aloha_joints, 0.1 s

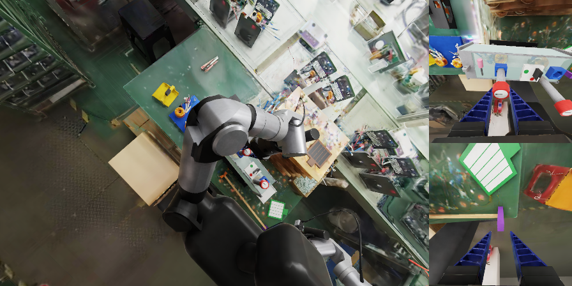R joints 52 -139 -18 -132 -101 37 -39, 145 -329 125, -21 1 -98, -9 -100 1, 44. L joints 35 157 52 -107 142 72 43, 290 155 324, -16 1 -99, 1 -100 -1, 36. Camera 75 312 1058, 18 -4 -98, 71 -68 16
[0.608, 2.748, 0.907, -1.866, 2.477, 1.252, 0.755, 0.35, 0.901, -2.424, -0.320, -2.304, -1.761, 0.637, -0.685, 0.42]

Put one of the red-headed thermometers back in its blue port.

[0.617, 2.750, 0.901, -1.876, 2.469, 1.235, 0.750, 0.20, 0.901, -2.424, -0.320, -2.304, -1.761, 0.637, -0.685, 0.43]
